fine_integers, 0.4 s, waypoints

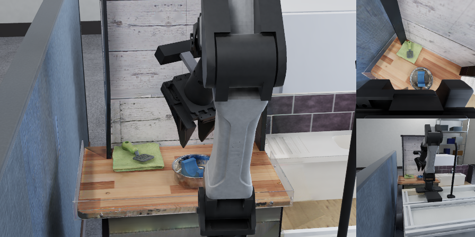R 263 16 106, 49 28 -83, 49 -87 0, 41. Camera -683 144 582, 91 -9 -41, -10 -99 0
26283,1606,10610,-27729,-7249,-8492,4083

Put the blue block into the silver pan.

done
